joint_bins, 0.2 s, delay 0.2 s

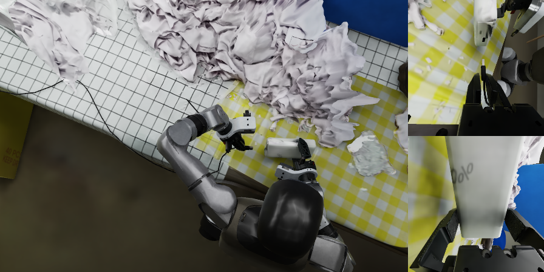R joints -8 -30 43 -31 -69 28 30, 275 -35 64, 80 42 -43, 41 15 90, 72. L joints -87 79 -108 -5 -74 20 -50, 213 123 62, -14 -66 -74, -84 -32 44, 8. Camera -27 161 1154, 20 8 -98, 39 -92 0

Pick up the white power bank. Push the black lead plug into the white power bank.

128 128 128 128 128 128 128 92 125 124 129 128 126 133 130 0
